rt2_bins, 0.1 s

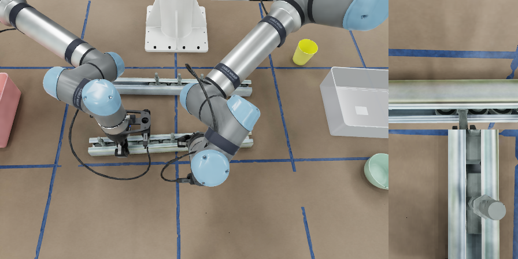R 538 -175 24, 0 0 -100, 100 3 0, 54. L 533 61 72, -59 -1 -81, 2 -100 -1, 18. Camera 853 -6 814, -42 7 -91, 5 100 5

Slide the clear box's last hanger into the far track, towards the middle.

0 128 128 134 128 128 128 12 133 128 135 128 128 129 140
